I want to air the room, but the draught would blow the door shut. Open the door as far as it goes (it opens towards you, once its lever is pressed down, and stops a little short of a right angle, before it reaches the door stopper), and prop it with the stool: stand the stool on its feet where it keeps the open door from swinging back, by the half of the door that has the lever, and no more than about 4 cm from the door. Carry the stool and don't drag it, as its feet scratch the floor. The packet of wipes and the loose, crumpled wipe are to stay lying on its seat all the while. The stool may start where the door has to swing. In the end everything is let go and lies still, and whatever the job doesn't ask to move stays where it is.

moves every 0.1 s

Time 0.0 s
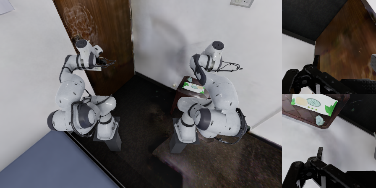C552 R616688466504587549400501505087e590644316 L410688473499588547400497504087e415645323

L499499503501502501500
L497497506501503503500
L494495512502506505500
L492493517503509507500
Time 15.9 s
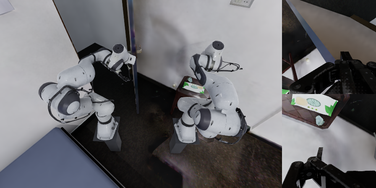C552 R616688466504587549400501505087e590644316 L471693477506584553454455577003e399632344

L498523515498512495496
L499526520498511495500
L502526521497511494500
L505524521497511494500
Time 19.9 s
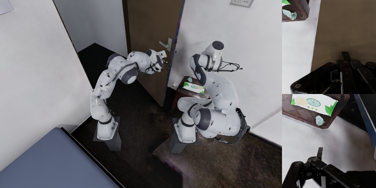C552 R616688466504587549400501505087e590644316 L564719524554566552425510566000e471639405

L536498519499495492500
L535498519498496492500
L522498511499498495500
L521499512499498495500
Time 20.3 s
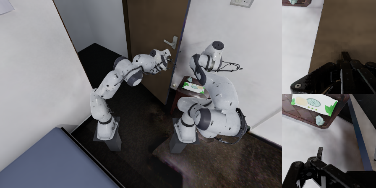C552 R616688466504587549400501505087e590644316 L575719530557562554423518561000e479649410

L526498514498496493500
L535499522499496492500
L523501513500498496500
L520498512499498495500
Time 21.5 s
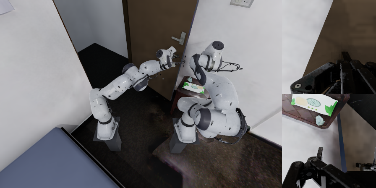C552 R616688466504587549400501505087e590644316 L594719545561553558421535551000e488672420

L509498503500500498500
L509500504
L509500504500500498500
L509499504499500498500
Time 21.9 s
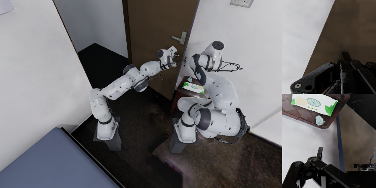C552 R616688466504587549400501505087e590644316 L597719547562552559422537550000e489676422

L506498502
L505499499
L503499497
L503499497
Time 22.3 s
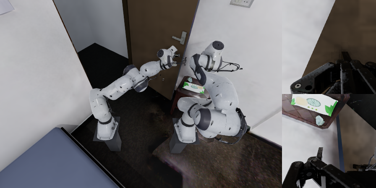C552 R616688466504587549400501505087e590644316 L598719548562552559422538550000e489677423

L502499498
L502499498
L501500499
hold
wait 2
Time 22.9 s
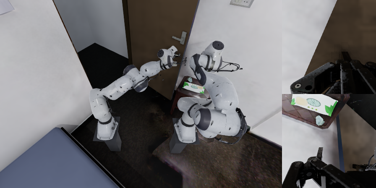C552 R616688466504587549400501505087e590644317 L598719547562552558422538550000e489677422

R504505500499500501500 L497497497500500500514
R509510500498501502500 L494495495
R518519501497501504500 L490494490500500499510
R523524502497502504500 L489496487499500498500
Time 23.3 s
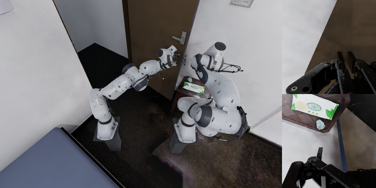C552 R620692465501589546400498506087e590642318 L596717546563552558422538550014e488673421

R518520502497501503500 L491498489
R517519502497501503500 L492500490498500498516
R520521501497502504500 L491502490497500497516
R527527501496502505500 L490503487497501496512
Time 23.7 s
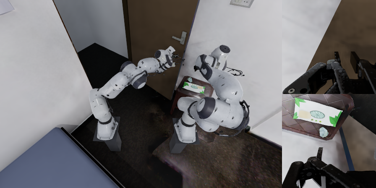C552 R629703466497591541401492510087e593636325 L592717540565551556424543548027e485665420

R517518502497501503500 L493501490499501497500
R516516502497501503500 L494505492498501496516
R519520501497502504500 L495510490496500494517
R525528501496502506500 L494511488495501493514
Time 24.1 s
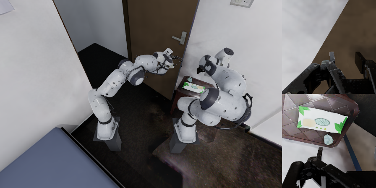C552 R637713465492593537402487513087e596631333 L590719536569549553428551547043e481660422

R517518503498501503500 L496505491497501496505
R514515503498501503500 L496508492496501495517
R518520501497501505500 L497513490495500493517
R526528502495502506500 L496514488495501492514
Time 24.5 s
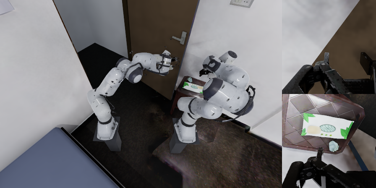C552 R645722465488594532403482516087e600626342 L589723533574546550433560543060e478658423

R517517505497501504500 L497507492497501495505
R514515504498501503500 L496510492496501496514
R518520500498502505500 L496513490495500494514
R527529500496502506500 L495516487495501493511
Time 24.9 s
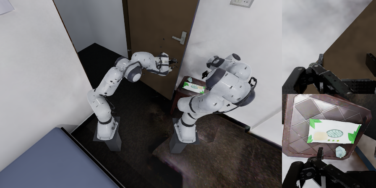C552 R651729465484594529405477519087e605622351 L588727529577544546438567540074e477656424

R516518505497500503500 L496509491497500495500
R514515505499500504500 L496511490497500495508
R518519502500502507500 L496516487496500494508
R527528500499502509500 L494521483496501494506
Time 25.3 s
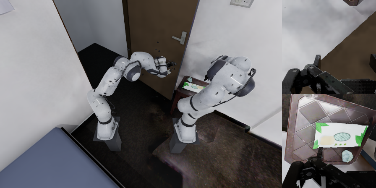C552 R659737466477594527407471522087e610620364 L587733525581540544444575536085e475653423

R525527505499501510500 L493521483496501494500
R522525506501501512500 L494521481496501494500
R523522503503502511500 L494522483497500495500
R522522504504502511500 L495523485497500495500
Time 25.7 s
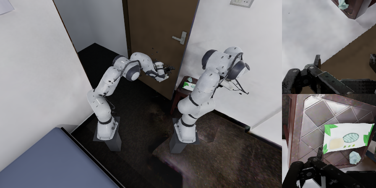C552 R670750467462588528414455525087e612623395 L585743517585535540452582531085e474652423

R520523505505502513500 L498525485497500495500
R521522503504501512500 L499525486498501496500
R522522503504501512500 L502526489498500496500
R521520506505502513500 L505526490496500495500
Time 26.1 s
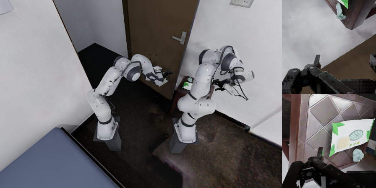C552 R677759467448579534424440524087e620634418 L585754511587531537457586528085e475655424

R522520503505502513500 L505526491497500495500
R523523502504501513500 L507528494497500495500
R522521506504501513500 L509528495497499495500
R521520505504501512500 L511527495497500496500
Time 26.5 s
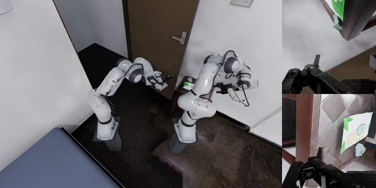C552 R686769468435565539438425522087e636651427 L588765507590527535464590523085e479662427

R522522502504502512500 L511528496497500496500
R522520504505502513500 L510528496497500495500
R521520504504502512500 L510528495497500495500e501525515
R523523502504502513500 L510528496497500495500e499527517
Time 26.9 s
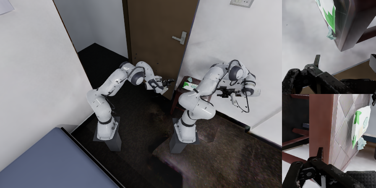C552 R694778468426551545453414520087e653669426 L592777504592522533470594519085e481672431

R522519504504502512500 L509524499497499496500
R521518505504501512500 L509523497498500497500
R513512502502500507500 L507515495
R511508502501500505500 L505510499499500498500e496512509
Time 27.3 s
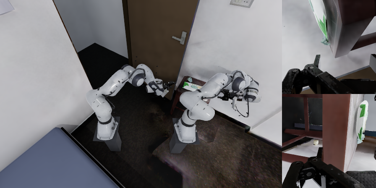C552 R700785468421538548465408517087e663686420 L595785503593520532474595517085e482680434

R510505504501500505500 L503509501e493511512
R510509503502501506500 L503513500499499498500
R510511499502501505500 L502510500
R508505500502501504500 L504506497499500499500
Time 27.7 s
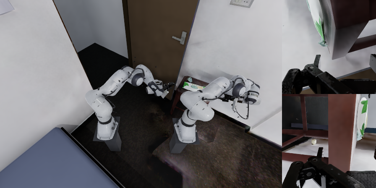C552 R704789469419532550472405515087e668697414 L596788502593518532477596515085e480684438

R505501503 L503505500e495507507
R504504502501500503500 L502506501e493509510
R505504501501501503500 L501507501500500499500
R507504501501501503500 L501506500
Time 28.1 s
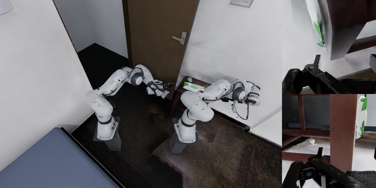C552 R706791469418528551476404514087e669703411 L597790502593517532478596514085e478687440

R506503500501501503500 L503506498
R503501502 L502503500
Le496503504
Le496502504
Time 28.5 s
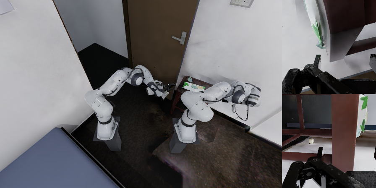C552 R707791469418526551478403514087e670707409 L597791502593517532478597514085e479688440

hold
hold
L501502499
hold
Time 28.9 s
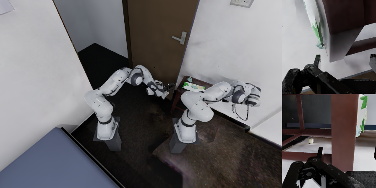C552 R707791470418526551478403514087e670707409 L597791502593517532478597514085e478689441

hold
hold
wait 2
R490502505 L511501500499502500500
R481505511 L522503501498505500500
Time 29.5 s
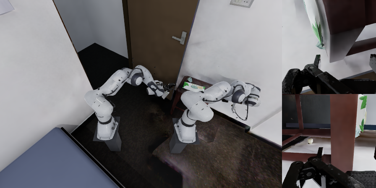C552 R705791471418525551479403514087e670706410 L600791502594517530478597514085e479691440

R472509516 L532506501497511501500
R470510517 L533508502497514502500
R482505508 L520506503498509502500
R487504506 L517505503498506502500
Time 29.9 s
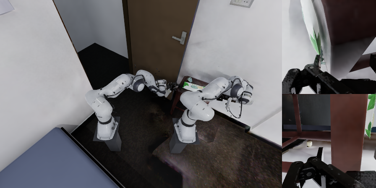C552 R695794477418526551478403514087e666699418 L610794503597519517478597513085e482704437

R488504506 L519504500498507501500
R488505507 L516502501499506501500
R490505506 L510505500499504501500
R493502504 L508502500499504501500
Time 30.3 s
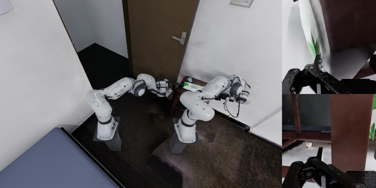C552 R691796479418526551478403514087e665698420 L615795503597521510478597513085e484713434

R495502501500500499460 L507499501500503501460
R497502501500500499460 L503502499500501500460
R500500500500500500460 L501500498500500500460
R500500498500500500460 L500498500500500500460
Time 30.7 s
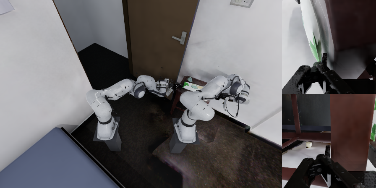C552 R690796480418526551478403514063e664697421 L617795503598520508479597513064e484717433

R500501499500500500460 L499502499500500501460
R500501499500500500460 L499502499500500501460
R500501499500500500460 L499502499500500501460
R500501499500500500460
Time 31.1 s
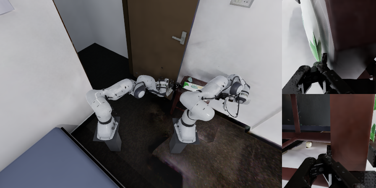C552 R690796480418526551478403514061e664697420 L617795503598520508479597513064e484716433

R500501499
R500501500
R500501500
hold
R500498500 L500498500
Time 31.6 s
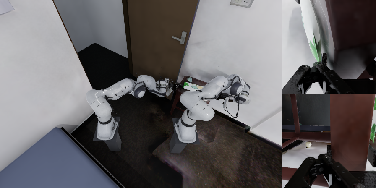C552 R690796480418526551478403514061e664697420 L617795503598521508479597513064e484716433

R499495500 L500495500
R499489500 L500489500
R500483500 L500483501
R501480501 L502481502
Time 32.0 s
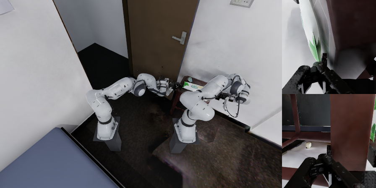C552 R690794479418526551479403514061e664694420 L616792502597522508477596512064e484711434

R502480502 L502481502
R501488501 L502488502
R501492501 L501492502
R501493501 L502493503
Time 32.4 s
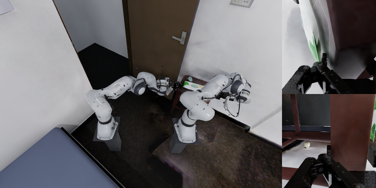C552 R690792479418526551478403515061e664692421 L616791502597523508477596512064e484708434

R502492502 L503492503
R502492502 L503492503
R502492502 L503492503
R501494501 L502494502
R500497500 L501497501
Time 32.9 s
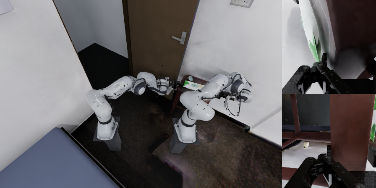C552 R690790480418526551478403514061e664691421 L617789503597522508477597513064e484708434

L501498501
L501498500
L501498500
L501498500
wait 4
R495500496 L496500495
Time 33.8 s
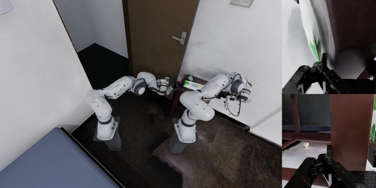C552 R690790479418526551478403514061e663690421 L617789503597521508478597513064e484707435

R491500492 L491500492
R482500485 L483499486
R477499483 L478498484500501500490
R472499479500500499490 L473499481
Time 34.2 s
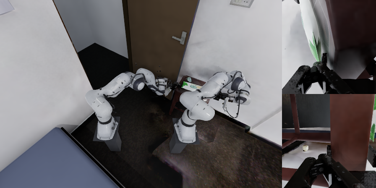C552 R684789474418525552479403514061e662685422 L610789498598521507478597514064e482697437

R470500477 L472499480
R476500481500501499490 L477500483
R475500482 L477499484500501500490
R473500481 L474499484
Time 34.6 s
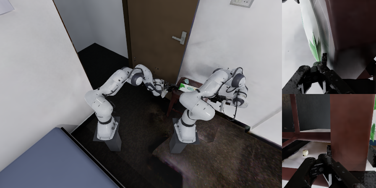C552 R674789466420526553479403514061e659676422 L601789491598521506479597514064e478686440

R470500480500500500490 L472499483
R469500481 L471498484500501501490
R469499481500501499490 L471498485
R470499482 L472499485500501500490
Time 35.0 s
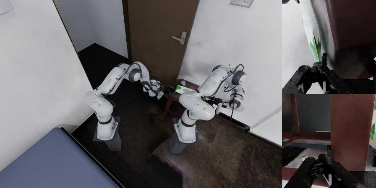C552 R662789459421526555479403515061e656670423 L589789485598521504479597514064e474677441

R468500483 L470500486500502500490
R467501485500500499490 L469499488
R468501485 L470498489
R466500487500501500490 L469498491500501500490
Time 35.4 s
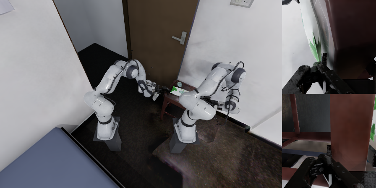C552 R650789453422526556480403515061e652664423 L577789481598521502479597514064e469671443

R466500490 L468499494500502500490
R466500492500501499490 L469499496
R465499495 L467498499500502500490
R466499498500501499490 L468498502
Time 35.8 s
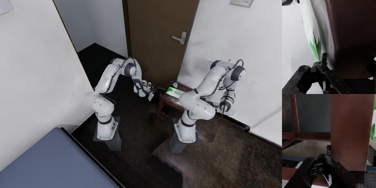C552 R637789451423526558480403516061e649659423 L565789480598520500480597515064e464668445

R467501499 L470498503500502501490
R466501503500501499490 L469499507500502501490
R467500507 L469499512500503500490
R470500508500501499490 L473499512
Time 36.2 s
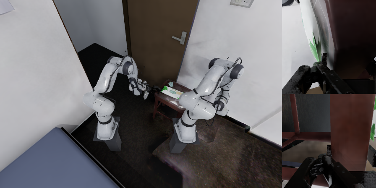C552 R623789453424526560480403516061e645656425 L553788485598521497480597516064e459666447

R472501511 L474500516500502500490
R474502515500501499490 L476500520500502501490
R476501516 L478499521
R477501519500501499490 L479500523500502500490
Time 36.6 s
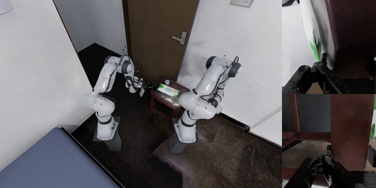C552 R613789460426525562481403516061e641654427 L543788493598521495480597516064e455667450

R479502520 L481501525e488509510
R481501521500501499490 L484501527500503500490
R481501523 L484500528
R483501524499501499490 L486500529
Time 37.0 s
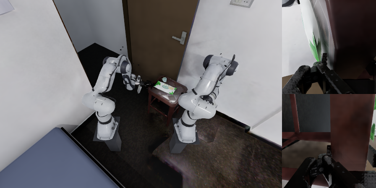C552 R606789470427525564481403517061e636653430 L537788505598521493481597517064e451671453

R485501523 L488500528500501500490
R486501525 L488500530500502500490
R486502527500500499490 L489501531
R487502527 L490501531500502500490
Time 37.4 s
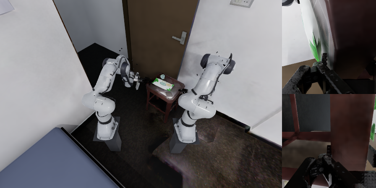C552 R601789482428526565481403517061e632653432 L532788517598520491481597517064e449677456

R488502526499500499490 L491501531
R489502527499500500490 L492501532500502501490
R490502527 L493500532
R490502528500500499490 L492501532
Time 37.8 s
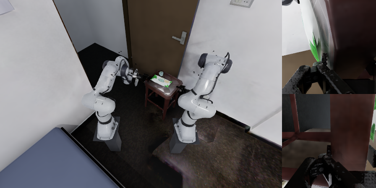C552 R597789494429525566482403518061e629653435 L529788531597521490481597517064e447685459

R491503526 L493502530500502500490
R493502518 L496502522
R494505515499500500490 L497503519
R495507512 L498505516
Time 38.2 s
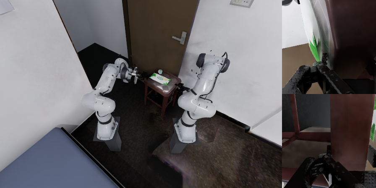C552 R595789502430526567482403518061e627655437 L527789540597521488482597517064e445693461

R496506513 L498504515
R496507511 L497506512
R496508507 L498507508
R497509505 L499507508
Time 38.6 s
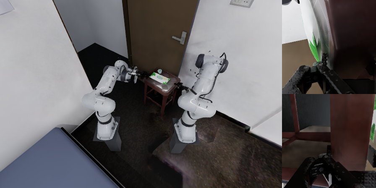C552 R594792507430526567482403518061e626658439 L527792544597521488482597517064e444700461

R498506503 L499504505
R498505500 L499503502
R497506499 L499505500
R497508498 L499507500
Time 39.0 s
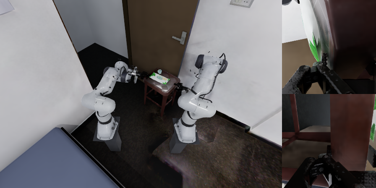C552 R594794507430526567482403519061e627660440 L527794545597521488482597517064e444703461

R498509499 L499507501
R498507499 L499506501
R498506499 L499504500
R498505498 L499504499
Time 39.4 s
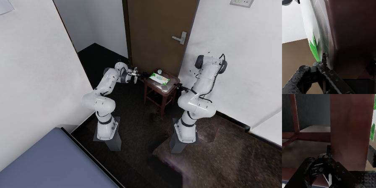C552 R594795507430525567482403518061e627661441 L527795545597520488482597518064e443705461

R498504498 L499504499
R498504498 L499504499
R498504498 L499504499
R498504498 L499504499
R498504498 L499504499
R498504498 L499503499
R498504498500500499527 L499503499500500501524
R499503498500500499527 L499503500500500501524
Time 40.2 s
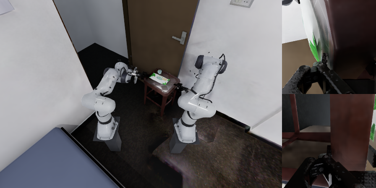C552 R594795507430525567482403518061e627661441 L527795545597520488482597518064e443705461

R499503497499500499527 L498502500500500501524
R500500497500499499520 L498499501500500500517
R505498494500500499512 L493496502500500500508
R509496490 L488495502
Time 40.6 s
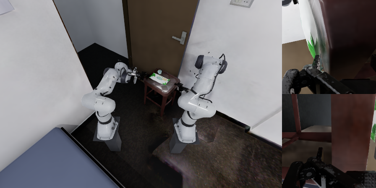C552 R595796506431527567481404519087e628661440 L525795545597521488481597518088e443705462

R517493482 L477493503
R522490477 L470491503
R525487474 L466487503
R522484475 L469485503
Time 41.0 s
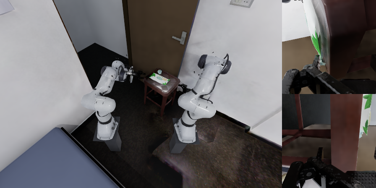C552 R604792498431527567481404519087e631657436 L512792547597521488481597518087e438701463

R513488483 L481488502
R510484486 L484484501
R511479485 L482479501
R513472485 L481473501
